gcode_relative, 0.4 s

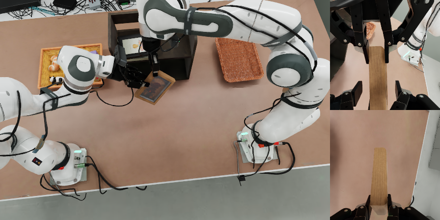R 280 -1 349, -46 3 -89, -88 -15 45, 29. L 257 39 319, -13 -83 -54, -89 -14 43, 60. Camera -145 -13 1113, 30 -2 -95, -11 -99 -1

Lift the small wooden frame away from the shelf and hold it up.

T1 G91 G1 X0.0 Y0.0 Z0.0 A0.0 B0.0 C0.0 S0.4
T2 G91 G1 X-1.4 Y-9.4 Z-6.2 A0.0 B0.0 C0.0 S60.0
